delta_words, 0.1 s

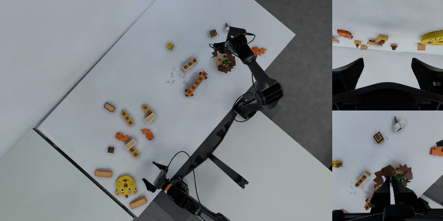R 298 1202 365, -4 99 10, 99 5 -15, 5. L -91 1249 -276, -74 46 49, -52 7 -85, 100. Camera 1340, 0 100 4, 100 0 0

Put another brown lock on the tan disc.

R left 7 near 10 tipnear 1 ccw 10 tipright 2 close 5 L right 0 open 1
